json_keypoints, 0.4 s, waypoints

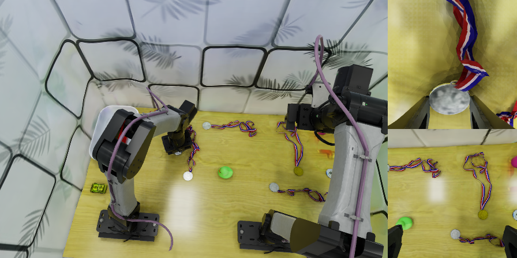R 275 -274 309, 46 2 -89, -1 -100 -2, 90. L 282 97 19, -1 0 -100, 40 -92 0, 35. Camera -96 20 879, 49 2 -87, 7 -100 2
{"right": {"points": [219.4, -275.9, 414.9, 275.4, -219.0, 309.9, 274.4, -328.6, 307.2]}, "left": {"points": [282.4, 97.5, 138.7, 292.5, 71.6, 18.8, 270.5, 122.4, 18.7]}}

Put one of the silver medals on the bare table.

{"right": {"points": [219.3, -275.9, 415.0, 275.4, -219.0, 310.0, 274.4, -328.5, 307.3]}, "left": {"points": [280.1, 99.3, 134.9, 288.9, 75.9, 14.9, 269.5, 121.7, 14.8]}}
